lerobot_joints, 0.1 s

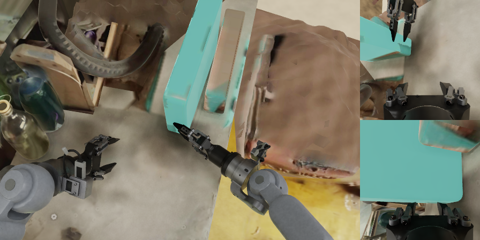R joints -16 52 -50 70 129 -18 -26, 589 1 74, 49 85 -21, 6 -27 -96, 46. L joints 64 -59 -18 -119 51 15 59, 479 147 95, 62 -31 -72, -76 2 -65, 68. Camera 146 -95 1024, 44 9 -89, 20 -98 0
{"right_j1.pos": -15.9, "right_j2.pos": 51.7, "right_j3.pos": -50.1, "right_j4.pos": 70.0, "right_j5.pos": 128.6, "right_j6.pos": -18.2, "right_j7.pos": -26.3, "right_grip.pos": 51, "left_j1.pos": 63.8, "left_j2.pos": -58.6, "left_j3.pos": -18.1, "left_j4.pos": -119.2, "left_j5.pos": 50.5, "left_j6.pos": 15.5, "left_j7.pos": 59.3, "left_grip.pos": 76}

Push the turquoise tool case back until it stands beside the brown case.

{"right_j1.pos": -14.8, "right_j2.pos": 54.5, "right_j3.pos": -46.9, "right_j4.pos": 63.5, "right_j5.pos": 127.4, "right_j6.pos": -21.8, "right_j7.pos": -27.6, "right_grip.pos": 52, "left_j1.pos": 63.8, "left_j2.pos": -58.6, "left_j3.pos": -18.1, "left_j4.pos": -119.2, "left_j5.pos": 50.5, "left_j6.pos": 15.5, "left_j7.pos": 59.3, "left_grip.pos": 75}
